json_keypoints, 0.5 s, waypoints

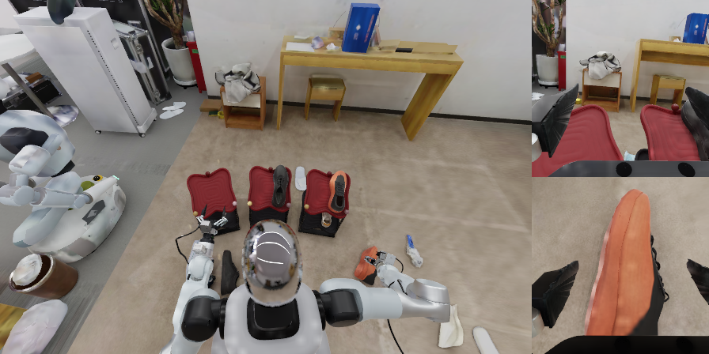R 318 -687 153, 52 -27 -81, -47 -88 -1, 93. L 500 235 597, 96 -18 19, -20 -98 7, 94. Camera -128 24 1557, 64 -4 -77, -7 -100 0
{"right": {"points": [255.7, -654.2, 249.7, 344.9, -636.7, 153.0, 292.0, -736.7, 152.3]}, "left": {"points": [384.1, 257.2, 573.4, 488.4, 179.9, 600.8, 511.1, 290.9, 592.7]}}

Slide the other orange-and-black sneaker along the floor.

{"right": {"points": [289.7, -669.9, 202.8, 380.2, -654.6, 106.8, 324.5, -753.6, 105.8]}}
